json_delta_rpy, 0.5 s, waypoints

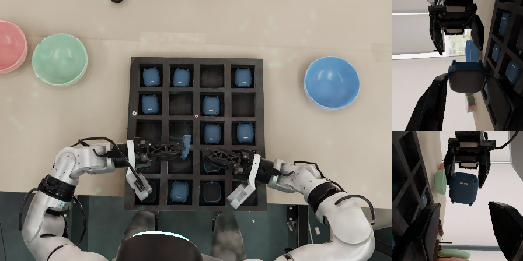R 247 -53 132, 22 98 -4, 0 4 100, 48. L 253 7 134, 19 -97 -14, -1 14 -99, 38. Camera 102 -36 987, 22 1 -97, 6 -100 0

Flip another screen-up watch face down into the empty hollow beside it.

{"right": {"position": {"x": -0.2, "y": 4.0, "z": 2.0}, "rotation": {"roll": 0.9, "pitch": 0.2, "yaw": -0.3}}, "left": {"position": {"x": -14.0, "y": -0.9, "z": 4.0}, "rotation": {"roll": -8.3, "pitch": -0.1, "yaw": -0.5}, "grip": 0.30}}
